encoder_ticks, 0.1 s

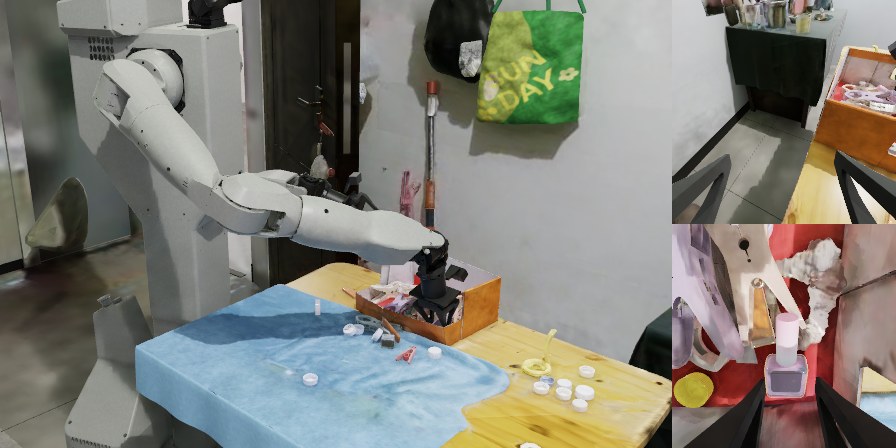R joints -62 -25 84 58 -25 -45 45, 716 -78 39, 10 22 -97, 91 -41 0, 42. L joints -31 3 2 -127 3 25 0, 450 248 155, 95 2 -32, 1 -100 -1, 90. Camera 1060 -1711 889, -32 88 -34, 94 35 0
1341,1758,3004,2708,1763,1532,2558,42,1700,2083,2074,604,2083,2337,2042,90

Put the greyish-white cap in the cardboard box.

1330,1745,3002,2733,1760,1518,2563,42,1700,2082,2071,602,2081,2339,2041,89
